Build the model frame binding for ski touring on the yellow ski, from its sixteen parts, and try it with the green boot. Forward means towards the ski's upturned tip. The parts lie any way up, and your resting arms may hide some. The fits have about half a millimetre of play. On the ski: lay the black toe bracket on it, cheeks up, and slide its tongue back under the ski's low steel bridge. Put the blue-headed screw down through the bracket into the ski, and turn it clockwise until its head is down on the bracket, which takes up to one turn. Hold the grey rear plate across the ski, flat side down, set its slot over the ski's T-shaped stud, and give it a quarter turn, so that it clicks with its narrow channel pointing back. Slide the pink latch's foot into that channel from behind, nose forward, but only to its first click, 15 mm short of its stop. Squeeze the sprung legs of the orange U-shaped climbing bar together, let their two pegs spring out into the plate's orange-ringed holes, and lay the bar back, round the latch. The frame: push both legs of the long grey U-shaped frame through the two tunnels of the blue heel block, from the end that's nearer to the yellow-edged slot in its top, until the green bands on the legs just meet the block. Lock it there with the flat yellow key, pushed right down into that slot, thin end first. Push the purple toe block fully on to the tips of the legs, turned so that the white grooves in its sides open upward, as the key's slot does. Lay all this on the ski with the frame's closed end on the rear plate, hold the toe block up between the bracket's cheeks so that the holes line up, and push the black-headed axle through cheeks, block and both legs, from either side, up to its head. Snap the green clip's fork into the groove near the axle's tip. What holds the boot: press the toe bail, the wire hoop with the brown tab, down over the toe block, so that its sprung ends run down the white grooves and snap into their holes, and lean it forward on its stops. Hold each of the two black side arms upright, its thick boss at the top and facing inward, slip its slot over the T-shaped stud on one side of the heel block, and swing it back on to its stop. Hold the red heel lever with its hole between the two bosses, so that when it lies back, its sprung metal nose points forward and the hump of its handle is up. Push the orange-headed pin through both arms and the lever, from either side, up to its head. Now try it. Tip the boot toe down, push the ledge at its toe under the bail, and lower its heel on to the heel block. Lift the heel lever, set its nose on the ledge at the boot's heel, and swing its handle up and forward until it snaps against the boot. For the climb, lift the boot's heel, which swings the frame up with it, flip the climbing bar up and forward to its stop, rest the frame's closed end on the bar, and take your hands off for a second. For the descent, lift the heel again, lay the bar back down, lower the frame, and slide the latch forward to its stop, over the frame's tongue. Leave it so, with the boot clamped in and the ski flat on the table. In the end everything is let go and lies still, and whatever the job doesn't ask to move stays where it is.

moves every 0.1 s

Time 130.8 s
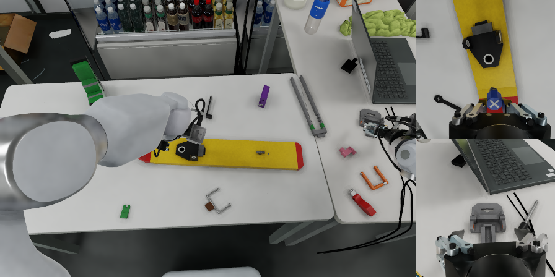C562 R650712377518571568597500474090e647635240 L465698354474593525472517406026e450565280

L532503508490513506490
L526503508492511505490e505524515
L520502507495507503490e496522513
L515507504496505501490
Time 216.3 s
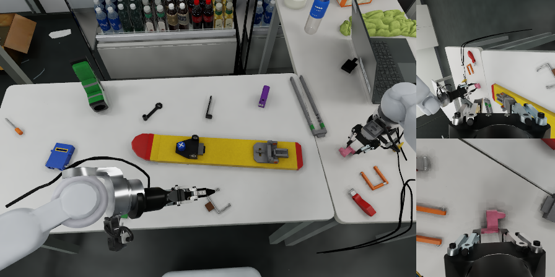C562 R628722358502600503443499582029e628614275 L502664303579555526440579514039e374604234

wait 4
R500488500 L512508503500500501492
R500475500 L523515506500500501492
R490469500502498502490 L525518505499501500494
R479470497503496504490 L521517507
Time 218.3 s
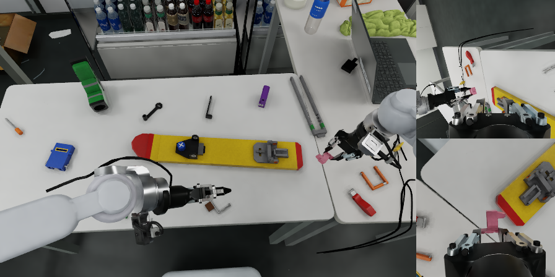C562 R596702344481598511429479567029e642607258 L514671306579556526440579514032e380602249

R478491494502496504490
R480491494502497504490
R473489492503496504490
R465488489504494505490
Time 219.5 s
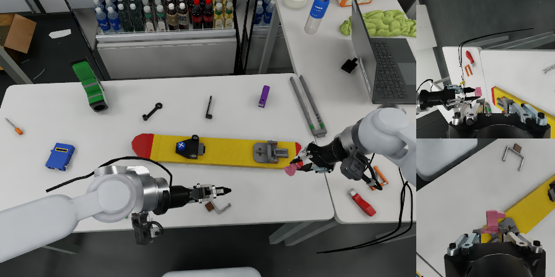C562 R566693332463592515423461551029e645609252 L514671306579556526440579514032e380602249

R480494493502496503490
R479494493502496503490
R472492490503495504490
R465489487504494505490e500507500
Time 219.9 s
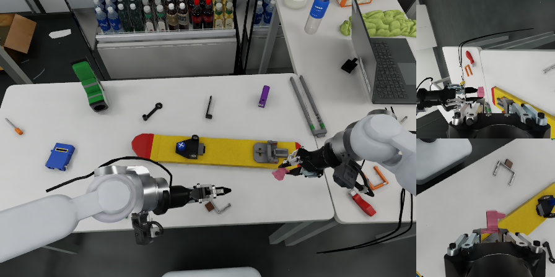C562 R557691328457589515423455545029e645609252 L514671306579556526440579514032e380602249

R479493492502496503490e500507500
R479494492502496504490
R472492490503495505490
R466490486503494505490
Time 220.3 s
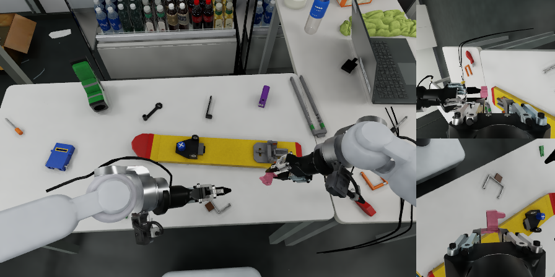C562 R545688323450585515423448537029e645611253 L514671306579556526440579514032e380602249

R479493492502497503490
R481494493502497503490
R478493493502496504490
R476493491502495504490
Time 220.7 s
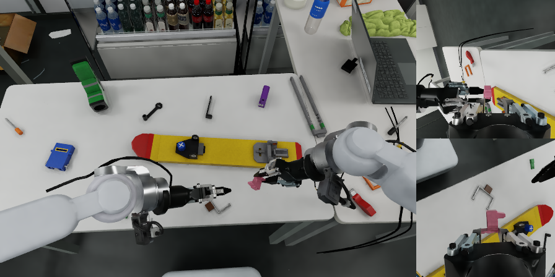C562 R536685319445582514424444532029e644612254 L514671306579556526440579514032e380602249

R480494493502496503490
R487496496
R489496497501498501490
R489496497
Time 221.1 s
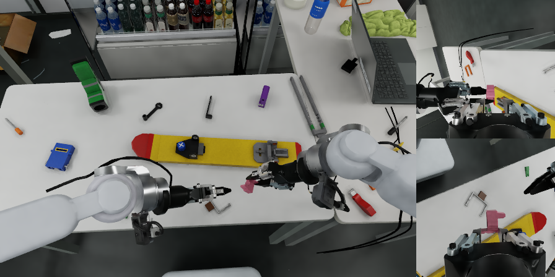C562 R531684317443581514424442529029e643612256 L514671306579556526440579514032e380602249

R490496498501498502490
R491496498e499506501
R493497498
R492497498501499501490
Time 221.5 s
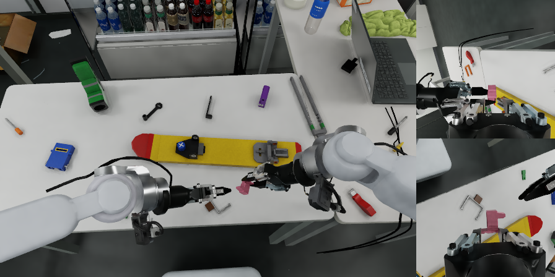C562 R528683315441580513425440527029e643613256 L514671306579556526440579514032e380602249

R492497498501498502490
R494498499
R497499500
R498499501
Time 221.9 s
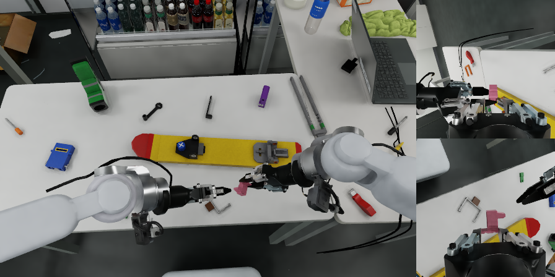C562 R526683315440579513425439526029e643613257 L514671306579556526440579514032e380602249

R498498501
R499498501
hold
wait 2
L504503501
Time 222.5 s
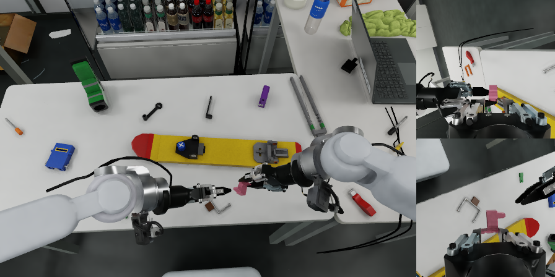C562 R526682315440579513425439526029e643613257 L514672306579556526440579514032e380602249

L508507503501499500500
L513510503
L515511502500499500500
L510508502
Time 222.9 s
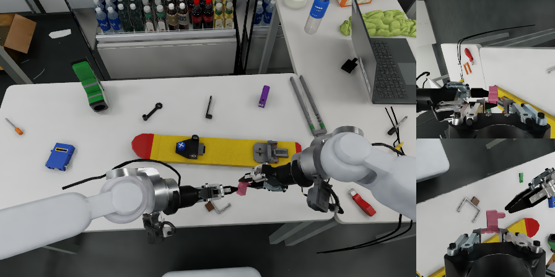C562 R526682315440579513425439526029e643613257 L518675308579555528440579513032e383602255

L508507501
L508506503
L508505502
L506504502
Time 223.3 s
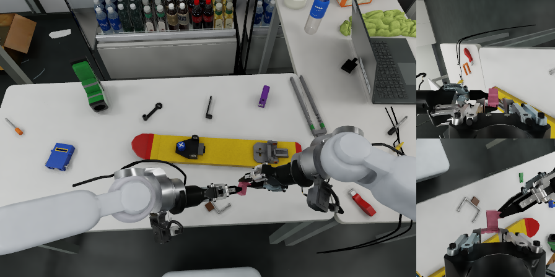C562 R526682315440579513425439526029e643613257 L521677309579555528440579513032e386603259

L506504501
L506505501
L505503501
L503502501
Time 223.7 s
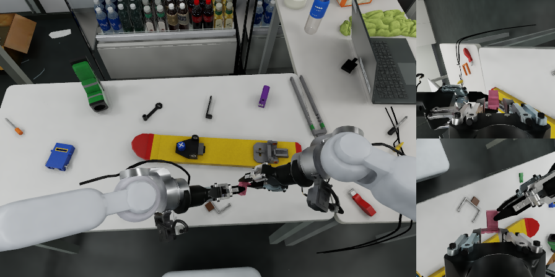C562 R526682315440579513425439526029e643613257 L523679309579555528440579513032e388603261

L503502501
L503502501
hold
hold
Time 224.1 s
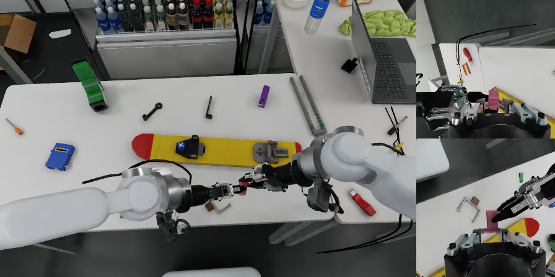C562 R526682315440579513425439526029e643613257 L524679310579555528440579513032e388603262

hold
L500500499500500500475
L500500499500500500475
L500500499500500500484
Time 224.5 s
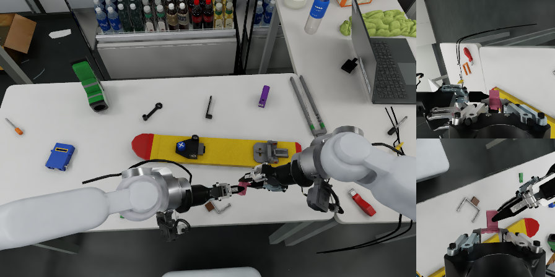C562 R526682315440579513425439526029e643613257 L524679310579555528440579513018e388603262

L499501499500500500490
L500501499500500500490
L500501500500500500490
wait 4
R500500500501500500514
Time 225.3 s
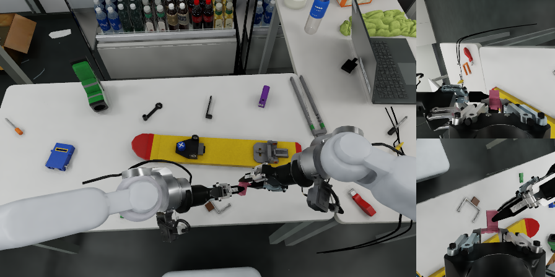C562 R526682315440579513425439525030e643613257 L524679310579555528440579513018e388603262

R500500500501500500512
R500500500500500500509
hold
hold
